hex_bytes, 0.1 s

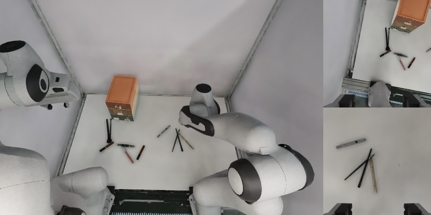R 204 918 543, 0 100 0, 86 0 50, 54. L -396 608 415, 0 100 0, 98 0 17, 51. Camera 1181, 2 83 56, 100 -2 0

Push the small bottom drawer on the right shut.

8017F97FD80080080049C80080080080080080056D
